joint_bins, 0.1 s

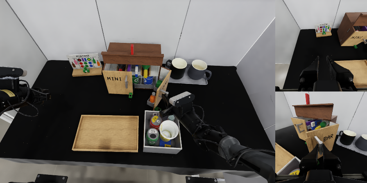R joints 16 83 -23 -17 -40 9, 345 -162 144, 85 46 -25, 47 -88 0, 10. L joints -4 58 -53 1 44 -1, 298 299 226, 68 -1 -73, -2 -100 0, 22. Camera 21 -49 638, 57 1 -82, 2 -100 0

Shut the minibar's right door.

146 135 121 161 126 108 16 128 128 128 128 128 128 61
